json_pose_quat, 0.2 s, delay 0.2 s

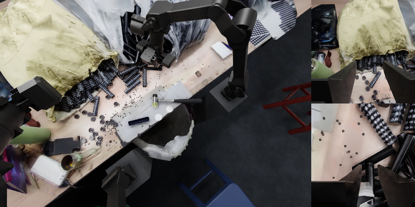R 340 -93 44, -10 13 -99, 95 30 -5, 26. L 318 328 309, 77 -3 -64, -3 -100 1, 41. Camera 47 123 603, 22 -16 -96, -60 -80 0
{"right": {"position": [0.340, -0.093, 0.044], "rotation": [0.078, -0.589, -0.804, -0.024], "gripper": 0.026}, "left": {"position": [0.318, 0.328, 0.309], "rotation": [0.012, 0.905, -0.009, 0.425], "gripper": 0.041}}

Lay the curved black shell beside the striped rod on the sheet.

{"right": {"position": [0.341, -0.094, 0.035], "rotation": [0.078, -0.581, -0.810, -0.023]}, "left": {"rotation": [0.012, 0.905, -0.008, 0.426], "gripper": 0.042}}
